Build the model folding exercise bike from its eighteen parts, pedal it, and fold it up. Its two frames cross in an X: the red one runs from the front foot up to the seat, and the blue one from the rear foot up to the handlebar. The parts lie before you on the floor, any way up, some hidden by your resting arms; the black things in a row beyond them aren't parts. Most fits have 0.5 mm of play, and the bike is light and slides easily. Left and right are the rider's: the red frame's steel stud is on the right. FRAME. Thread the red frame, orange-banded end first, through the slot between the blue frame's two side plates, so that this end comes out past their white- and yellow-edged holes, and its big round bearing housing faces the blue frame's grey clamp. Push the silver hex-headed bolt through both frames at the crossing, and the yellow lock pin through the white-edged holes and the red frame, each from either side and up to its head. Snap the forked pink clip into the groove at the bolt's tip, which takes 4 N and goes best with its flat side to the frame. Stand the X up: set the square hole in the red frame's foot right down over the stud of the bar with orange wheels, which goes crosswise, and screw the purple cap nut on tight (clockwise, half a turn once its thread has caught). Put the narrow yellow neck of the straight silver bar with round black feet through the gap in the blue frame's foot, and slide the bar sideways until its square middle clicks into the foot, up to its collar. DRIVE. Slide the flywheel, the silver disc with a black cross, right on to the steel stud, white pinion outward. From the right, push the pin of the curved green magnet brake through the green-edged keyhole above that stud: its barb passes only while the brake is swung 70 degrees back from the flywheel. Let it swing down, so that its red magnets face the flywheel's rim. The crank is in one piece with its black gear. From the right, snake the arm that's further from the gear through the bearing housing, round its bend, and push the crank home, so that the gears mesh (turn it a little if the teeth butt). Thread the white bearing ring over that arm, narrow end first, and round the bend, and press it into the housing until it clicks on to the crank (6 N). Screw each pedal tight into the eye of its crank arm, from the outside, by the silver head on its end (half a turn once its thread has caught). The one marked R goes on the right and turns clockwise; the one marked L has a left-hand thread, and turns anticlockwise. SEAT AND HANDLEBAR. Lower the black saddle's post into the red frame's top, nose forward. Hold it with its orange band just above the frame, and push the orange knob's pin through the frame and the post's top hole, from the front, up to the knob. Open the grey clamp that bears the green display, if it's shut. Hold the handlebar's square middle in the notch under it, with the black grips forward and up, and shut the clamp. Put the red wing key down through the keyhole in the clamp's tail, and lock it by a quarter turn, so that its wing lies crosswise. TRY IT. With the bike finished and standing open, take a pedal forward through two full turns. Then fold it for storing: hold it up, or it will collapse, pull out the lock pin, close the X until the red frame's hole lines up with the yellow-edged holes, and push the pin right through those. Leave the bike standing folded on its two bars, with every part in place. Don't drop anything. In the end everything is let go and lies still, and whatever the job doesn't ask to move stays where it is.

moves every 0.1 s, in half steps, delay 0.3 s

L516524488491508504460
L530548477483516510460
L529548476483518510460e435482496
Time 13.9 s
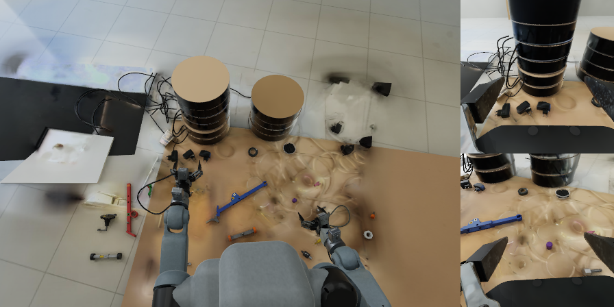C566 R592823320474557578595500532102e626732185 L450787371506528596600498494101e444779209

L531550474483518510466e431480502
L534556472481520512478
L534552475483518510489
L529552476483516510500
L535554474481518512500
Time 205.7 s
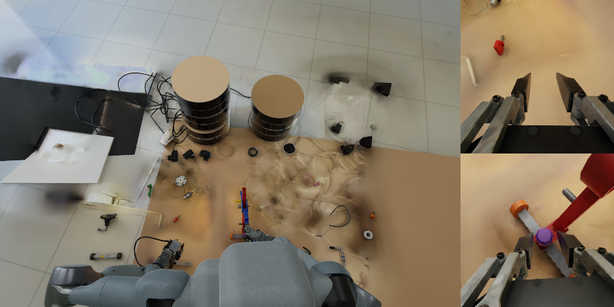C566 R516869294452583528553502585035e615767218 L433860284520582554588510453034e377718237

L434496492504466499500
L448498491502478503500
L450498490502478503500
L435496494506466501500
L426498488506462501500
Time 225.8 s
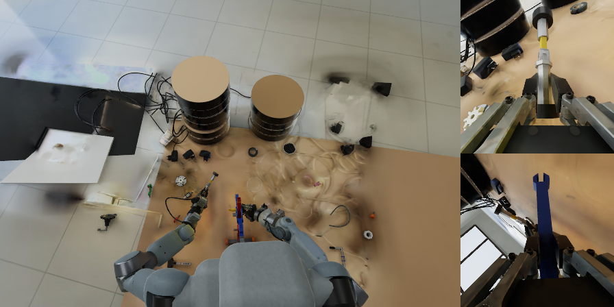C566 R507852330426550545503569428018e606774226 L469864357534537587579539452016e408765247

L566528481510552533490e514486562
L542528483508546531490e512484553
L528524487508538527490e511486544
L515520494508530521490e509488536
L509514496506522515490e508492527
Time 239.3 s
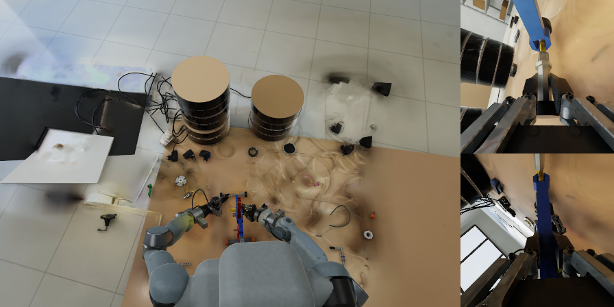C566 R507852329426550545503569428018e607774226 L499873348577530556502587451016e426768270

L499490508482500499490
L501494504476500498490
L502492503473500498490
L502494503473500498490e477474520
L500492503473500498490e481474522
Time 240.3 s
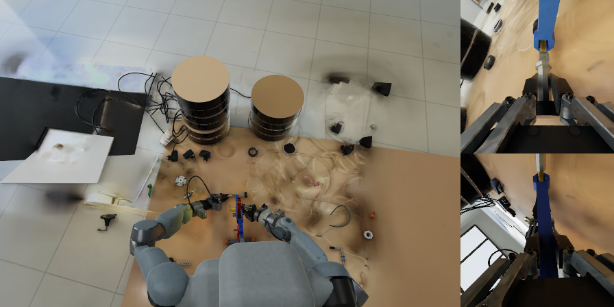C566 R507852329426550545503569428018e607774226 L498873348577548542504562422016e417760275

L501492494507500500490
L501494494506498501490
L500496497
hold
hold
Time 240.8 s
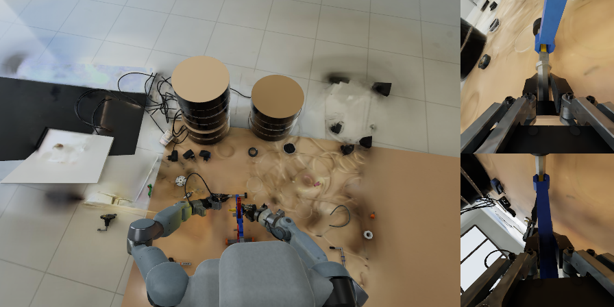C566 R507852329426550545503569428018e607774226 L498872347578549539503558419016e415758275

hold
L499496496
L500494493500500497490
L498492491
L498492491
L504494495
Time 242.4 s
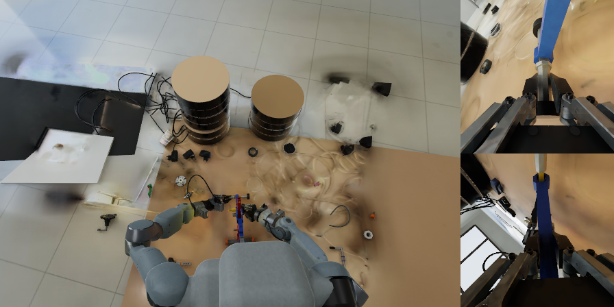C566 R507852329426550545503569428018e607774226 L502870345578548539504559419016e413758274

R486494495500498503490 L520494497499502496490
R481490492 L525492494
R482490493 L524492495
R482492493 L524492495
R482492493 L521492494
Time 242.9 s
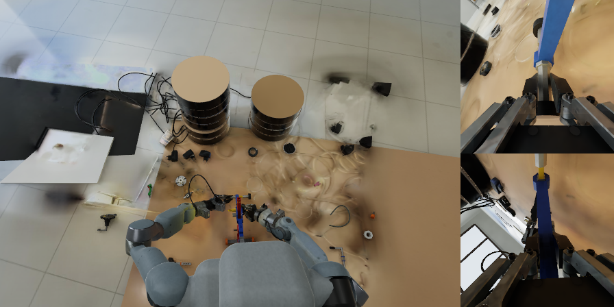C566 R507852329426550545503569428018e607774226 L504869345579548539504559419016e414758275

R482492493 L521492494
R482492493 L521492494
R484492492 L521492494
R484492492 L521492494
R482492493 L521492494
R482492493 L521492494
R484492492 L521492494
R484492492 L519492496
R482492493 L519492496
R482492493 L519492496
R484492492 L519492496
R484492492 L519492496
R482492493 L519492496
R482492493 L519492496
R488494494 L515496496
R492496496 L509498498
R496498498501500502490 L503500498500500500490
R500500500 L498500501
R501502502 L497502500
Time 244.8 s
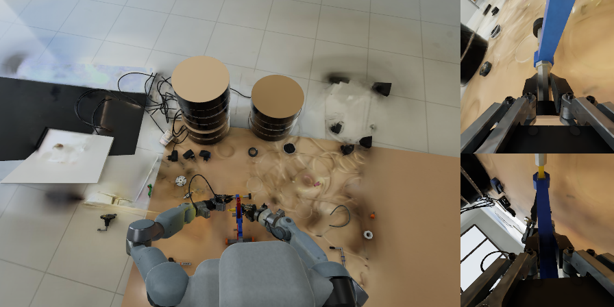C566 R507852329426550545503569428018e607774226 L504869345579548539504559419016e414758275

L496502498
hold
hold
hold
hold
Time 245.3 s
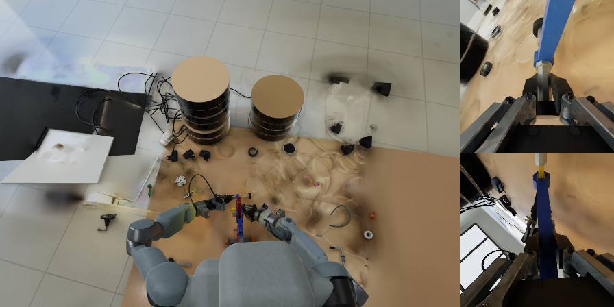C566 R507852329426550545503570428018e607774226 L504869345579547539505559419016e414758275

hold
L499502498501500502514
L499502498501500502513
L500502500500500500511
L492504503
L492504503
L492504503
L492504503
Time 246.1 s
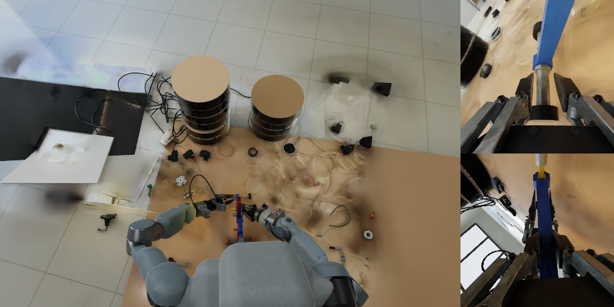C566 R507852330425549545503570428018e607774226 L505869345579547539504559419028e414758275

L472492493
L455478484
L446472478
L452468479
R501510504493500498490 L475480486
R500522510486500498490 L490492497
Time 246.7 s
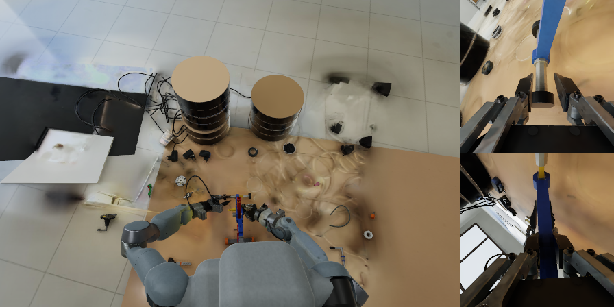C566 R507852330426549545503570428018e606774227 L499867342579547539504559419028e410756273

R499524516483500498490 L502496503
R500524517483500498490
R500512513492500499514
R502502509498500501513
R503502500498500501511
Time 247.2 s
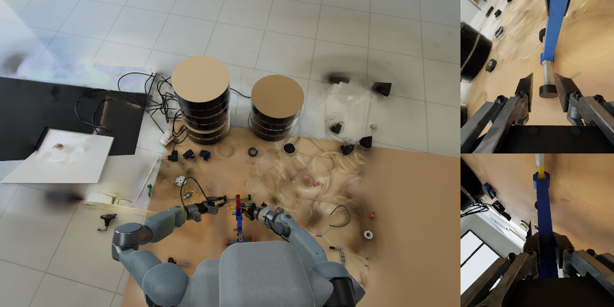C566 R507856331426555540504562422018e605775230 L495863340579547539504559419028e404752271

hold
hold
hold
hold
R524482489
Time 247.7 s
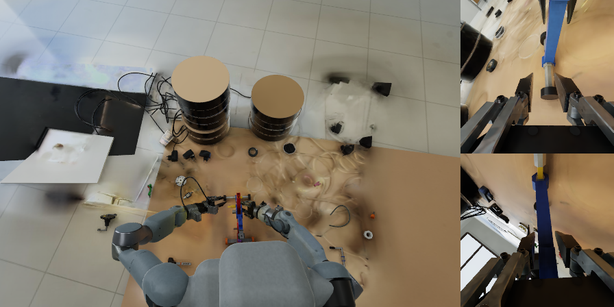C566 R506858332426556538504560420030e605776231 L494863340579547539504559419028e404752271

R546466478
R558458471
R536470481
R543480490501500492500
R560482497501502484500
R563484500500502483500
R556496511499502478500
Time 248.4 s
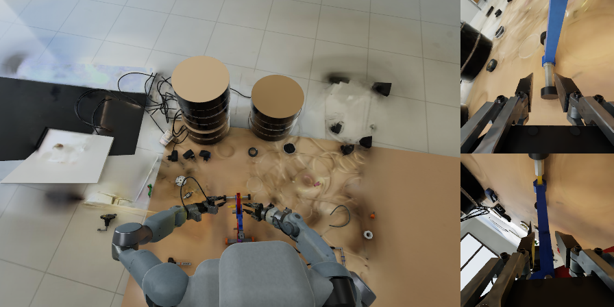C566 R516851328427556538504560420030e613771227 L494863340579547539504559419028e404752271

R560506520500502473500e510492503
R551504522502502476500e505496504
R552502526502502476500
R561508524498502471500
R550504523500502477500
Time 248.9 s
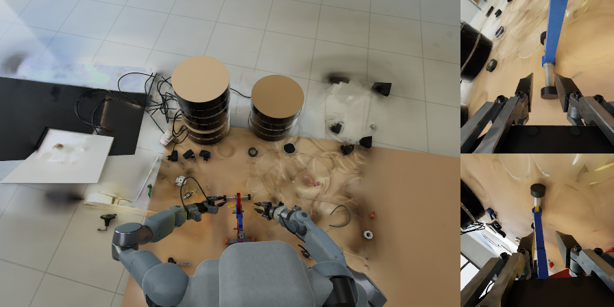C566 R532851329440570539514557419030e619766226 L494863340579547539504559419028e404752271

R547504522500502477500
R558510521498502471500
R547504522500502477500
R547506522500502477500
R558512521500502470500
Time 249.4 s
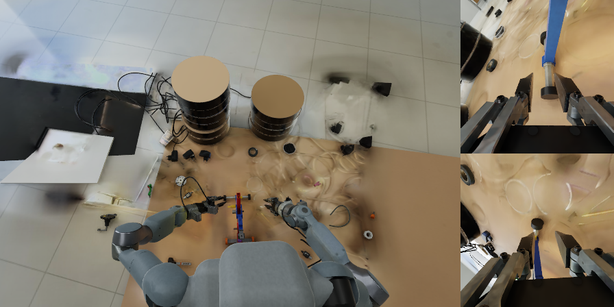C566 R547854335459583539525551418030e621766230 L494863340579547539504559419028e404752271

R551506522499500476500
R550508520499500476500
R564514525499502468500e490510523
R549512518499502476500e489510518
R547510520499504478500
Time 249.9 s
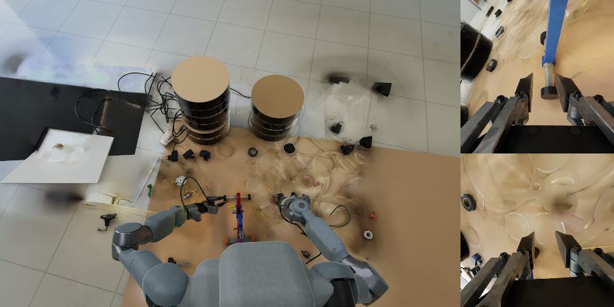C566 R560856341480590539535544417030e621766236 L494863340579547539504559419028e404752271

R563514520498504471500
R548510521499502476500
R547512520498502477500
R560514523498502471500
R550510520499502476500
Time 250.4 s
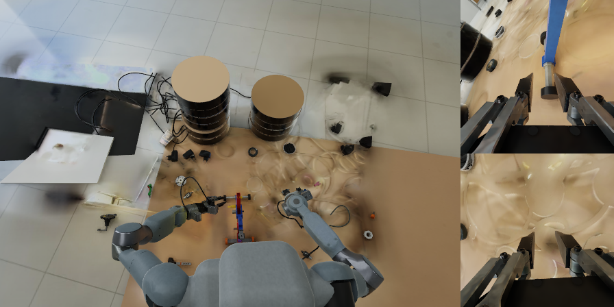C566 R576859346503592539542534416030e619767243 L494863340579547539504559419028e404752271

R548512517498504477500
R561514522498504471500
R550512520499502476500
R550512517498502477500e477512522
R561514522498502471500e472514526
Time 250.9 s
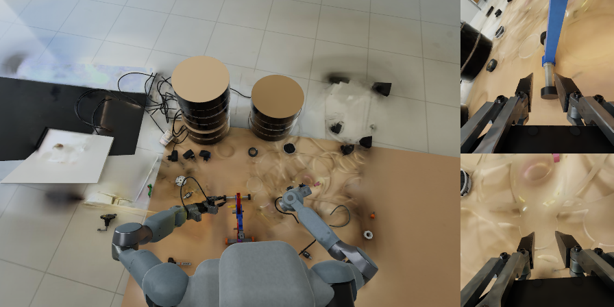C566 R590861351526589537547522415030e617768250 L494863340579547539504559419028e404752271

R552514516498504477500
R553512518498504474500
R558512521498502471500
R550514517498502477500
R542518513499502486500
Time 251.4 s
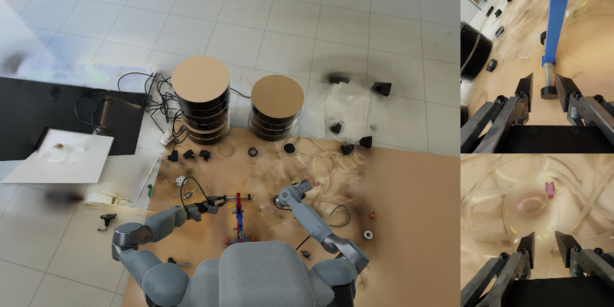C566 R604864357546581536549510413030e611770257 L494863340579547539504559419028e404752271

R532520513498502491500
R527518510500502493500
R522514509
R518512507500500497500
R515510506
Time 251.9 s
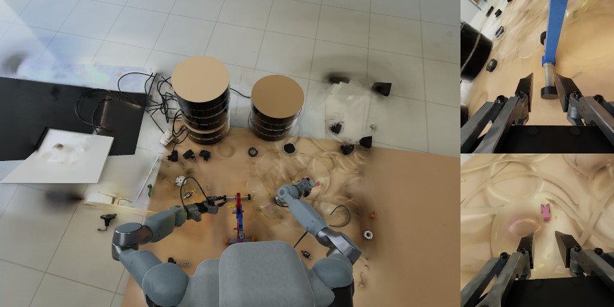C566 R614868361559574534548502412030e607771263 L494863340579547539504559419028e404752271

R509510506500500497500
R511510504
R509508506499500496500
R512506506
R504504505
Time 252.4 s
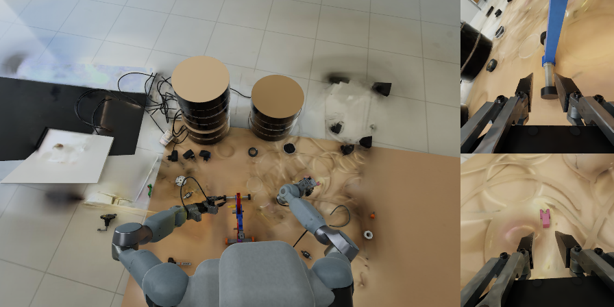C566 R618870362560572534548501412030e605772265 L494863340579547539504559419028e404752271

hold
hold
hold
R511512504498498501494
R520522507498498501494
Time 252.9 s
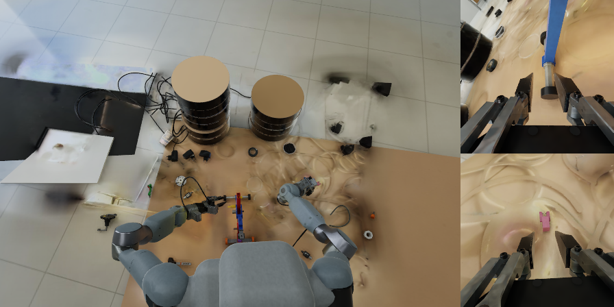C566 R620871363562571533548500412030e604772266 L494863340579547539504559419028e404752271

R528522504498498501500
R520514503
R518510504
R516510505
R514512505
R508510504
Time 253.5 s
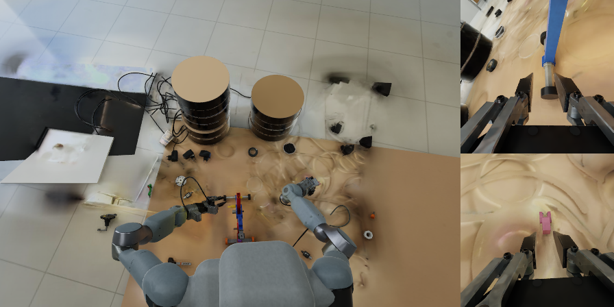C566 R624876365560572534550499413025e603772267 L494863340579547539504559419028e404752271

R510508503
R511510504
R508508504
R506504501
hold
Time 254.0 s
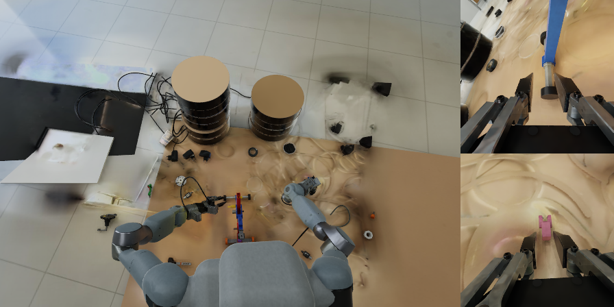C566 R626878366560572534550499413025e602772269 L494863340579547539504559419028e404752271

hold
R500500500500500500476
R500500500500500500476
R500500500500500500486
R500502500500500500490
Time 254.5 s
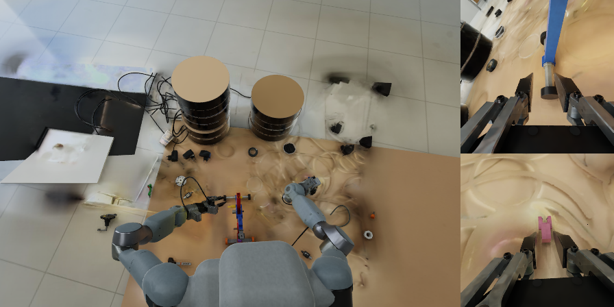C566 R627879366561572534550499413020e601772270 L494863340579547539504559419028e404752271

R500502500500500500490
R500500500500500500490
hold
hold
hold
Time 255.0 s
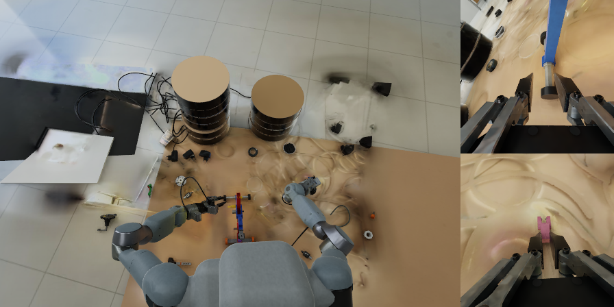C566 R627879366561572534550499413011e602772269 L494863340579547539504559419028e404751271

hold
R500470500 L500486483499502498500
R500440500 L499472468499504496500
R501424504 L498464461499504496500
R495448504 L502474473
R461458484505496514490 L521462462498506491500
R431456462506492528490 L535448444499510486500
R426460458507490530490 L547470462500508490500
R431470464509492526490e531494432 L554500489499504496500
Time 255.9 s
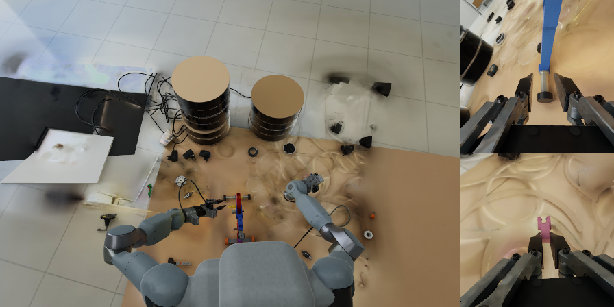C566 R626867366559573535550501413011e610769265 L495857333581545537504558419028e399748268

R432478466508492524490e520496437 L560510503
R459488476504496515490 L532508503
R463484478504496515490 L508504501
R448482471506494521490 L498504501
R440478463506492525490
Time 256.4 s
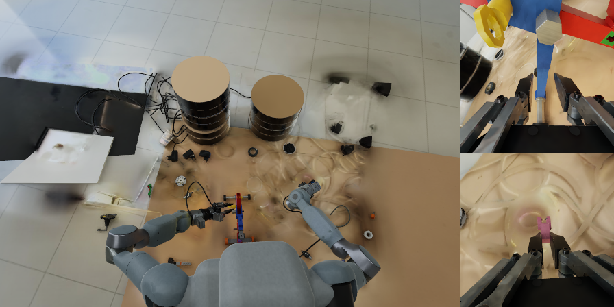C566 R610860357540582542553517417011e619766250 L506853328585541533503558419028e400749268

R462486476504494515490
R466484478505496514490
R448482471506494521490
R438480461505492524490
R463486478505496514490e506494465
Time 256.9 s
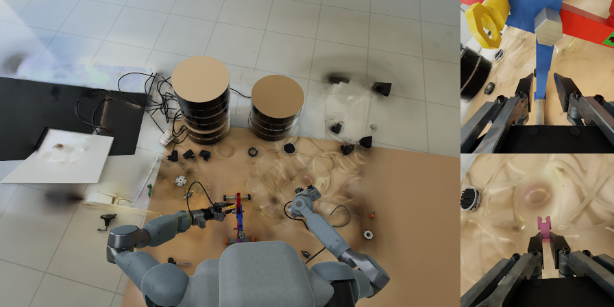C566 R598856350524585547553529420011e624764241 L506854328585541533504558419028e401750269

R463486478504496515490e504494465
R447482470506494521490
R438480461505492524490
R464488472502496513490
R465486476505496514490
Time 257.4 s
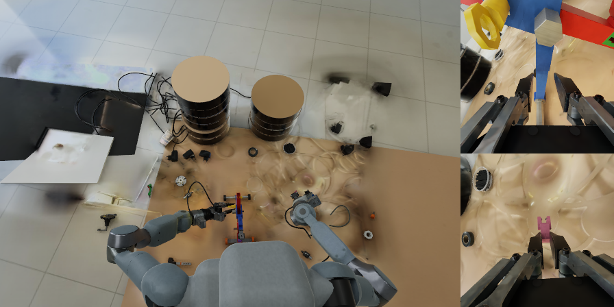C566 R586853344507586551551541425011e626761232 L507854328585541533504558419028e401750269

R450480473506494521490
R440482460505492524490
R465488476504496515490
R464490472502496513490
R450482470506494521490
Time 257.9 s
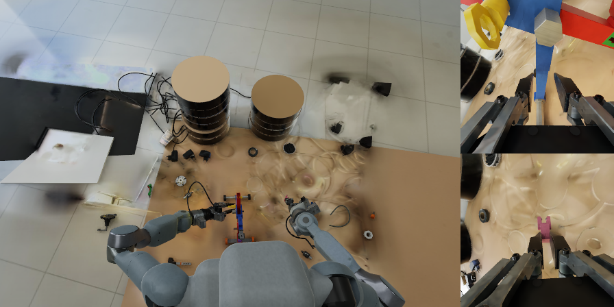C566 R572849336489583555546554429011e629757224 L507854328585541533504558419028e401750269

R437480460505492524490
R468490474502496513490e496494471
R464488475504494515490e494494472
R448482471506494521490
R440482460505494524490
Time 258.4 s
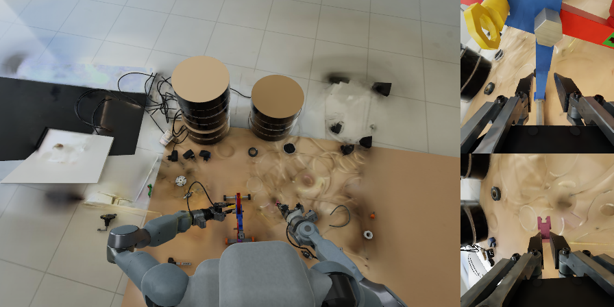C566 R560845329473577557540563434011e629754216 L507854328585541533504558419028e401750269

R462488473504496515490
R462490473502496513490
R447482470506494521490
R436482458504492525490
R462494469501496514490
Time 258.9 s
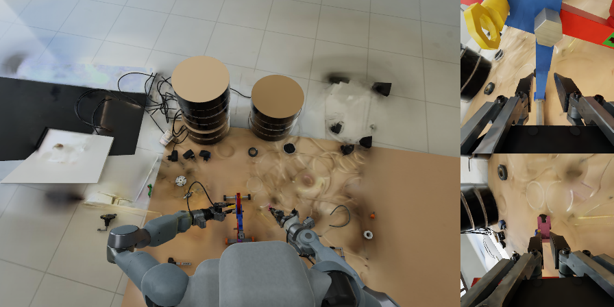C566 R549841323458569559532572439011e628752210 L507854328585541533504558419028e401750269

R462496473501496514490
R448488467504494522490
R438486457505492524490
R464496469501496514490
R464496472501496514490e485506484
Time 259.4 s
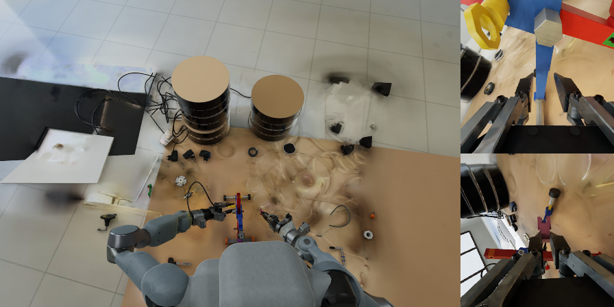C566 R536836317444557560522580444012e627752207 L507854328585541533504558419028e401750269

R456490471503494518490e481510482
R456492468502496516490
R466494475502496513490
R474496479502496509490
R482506496502498506490
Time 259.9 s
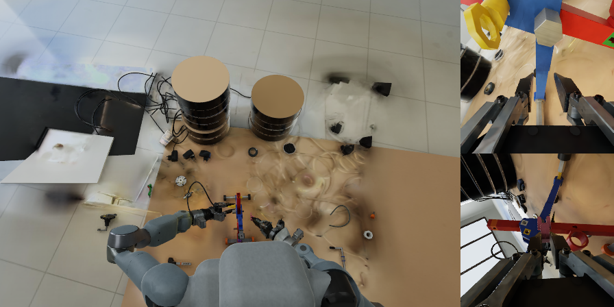C566 R524833309433545559511584448012e624753203 L507854328585541533504558419028e401750269

R482508506500498507490
R486512511 Le503496510
R488508511501498504490 Le503496510
R486506508
R489510508501500504490
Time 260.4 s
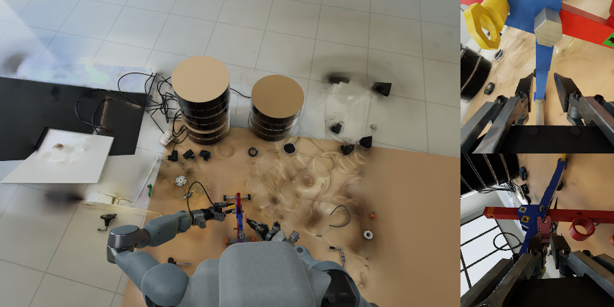C566 R518833308428539558505586449012e621756203 L507854328585541533504558419028e401750269

R488508507
R491508504
R494502502
hold
R498504497
